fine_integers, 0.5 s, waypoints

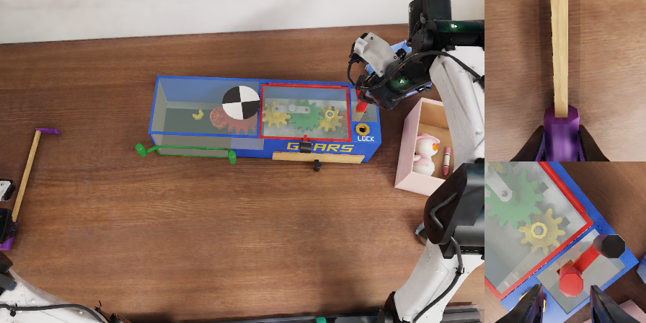R 445 -242 186, 26 27 -93, 70 -72 -1, 33. L 241 537 20, 6 -4 -100, -11 -99 4, 20. Camera 28 23 885, 37 -1 -93, -5 -100 -1
44489,-24237,18635,-27293,-11059,-5248,3315,24102,53668,2048,30960,-1690,972,1954

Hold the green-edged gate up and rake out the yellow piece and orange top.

40919,-17065,20606,-26678,-10566,-7211,3344,22035,51472,5363,31147,-2791,1655,784
